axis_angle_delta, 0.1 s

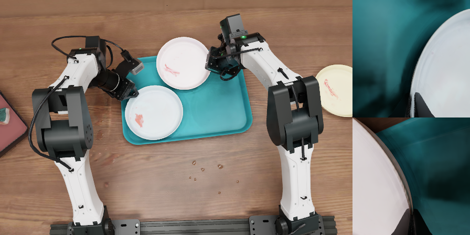R 501 -78 34, 21 36 -91, -17 -90 -40, 2. L 421 173 29, -1 -53 -85, -68 -62 39, 5. Camera 25 33 923, 33 1 -94, -3 -100 -2

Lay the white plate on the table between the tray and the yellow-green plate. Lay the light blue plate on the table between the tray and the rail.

right position: -0.2 -0.9 4.2; rotation: 0.32 -0.93 0.16 2.4; gripper: 0.0
left position: -0.6 0.0 4.4; rotation: -0.04 -0.99 -0.14 3.7; gripper: 0.0
